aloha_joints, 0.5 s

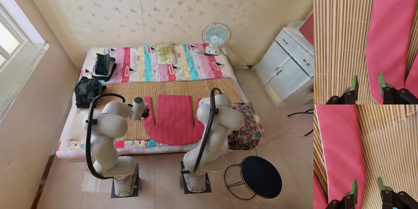R joints -4 16 -22 -136 15 153 -26, 466 -516 77, 6 -2 -100, -18 -98 1, 44. L joints 2 11 -18 -142 12 155 -38, 468 139 78, 5 1 -100, 23 -97 0, 43. Camera -178 7 1268, 56 -1 -83, -5 -100 -2
[0.029, 0.194, -0.308, -2.480, 0.202, 2.707, -0.663, 0.49, -0.066, 0.281, -0.383, -2.369, 0.257, 2.677, -0.455, 0.50]

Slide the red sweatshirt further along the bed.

[0.007, 0.231, -0.290, -2.466, 0.241, 2.731, -0.702, 0.50, -0.086, 0.314, -0.366, -2.342, 0.283, 2.670, -0.478, 0.50]
